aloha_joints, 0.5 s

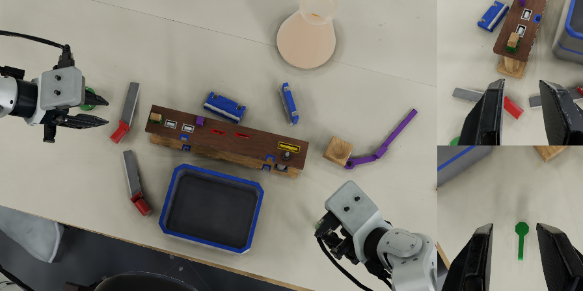R joints -13 -86 6 -24 54 50 46, 232 -184 87, 25 51 -82, 81 -57 -10, 30. L joints -51 75 -31 15 -41 18 -72, 313 179 142, 18 -74 -65, -97 -26 2, 24. Camera 102 -44 918, 25 6 -97, 22 -98 0
[-0.890, 1.313, -0.537, 0.254, -0.714, 0.313, -1.260, 0.28, -0.225, -1.507, 0.104, -0.418, 0.946, 0.877, 0.811, 0.36]

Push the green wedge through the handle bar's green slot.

[-0.890, 1.313, -0.537, 0.254, -0.714, 0.313, -1.260, 0.29, -0.074, -1.538, 0.103, -0.487, 0.931, 0.826, 0.615, 0.34]
